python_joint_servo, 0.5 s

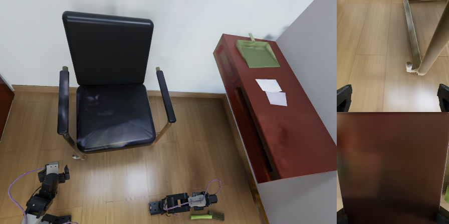R joints -92 78 46 -48 1 2, -11 -596 74, -3 -17 -99, -100 8 2, 64. L joints -22 52 59 -45 -20 -14, 277 301 291, 82 4 -58, 4 -100 -1, 90. Camera 6 -2 1460, 46 -30 -84, -15 -95 26
right.servo_j([-1.600, 1.369, 0.800, -0.831, 0.021, 0.043])
right.gripper.move(0.064)
left.servo_j([-0.379, 0.902, 1.024, -0.782, -0.345, -0.241])
left.gripper.move(0.090)

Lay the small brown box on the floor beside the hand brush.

right.servo_j([-1.628, 1.450, 0.665, -0.591, -0.002, -0.016])
right.gripper.move(0.052)
